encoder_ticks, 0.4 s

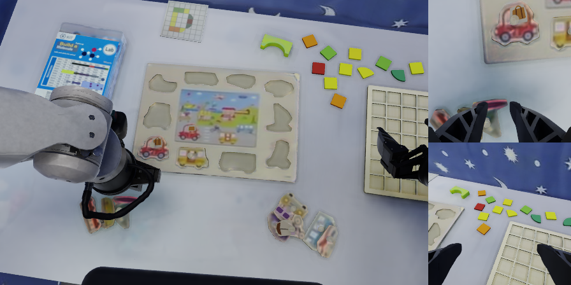R joints -114 -83 124 -133 -10 49 55, 353 -297 132, 77 24 -59, 27 -96 -3, 82. L joints -22 -38 53 -130 -154 13 49, 250 160 56, 1 -8 -100, -7 -99 8, 24. Camera 81 -4 794, 33 2 -94, 7 -100 0
748,1103,3454,537,1934,2608,2673,82,1796,1616,2651,564,293,2199,2610,24

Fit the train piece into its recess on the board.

748,1103,3454,537,1934,2608,2673,82,1763,1829,2728,492,389,2219,2641,24
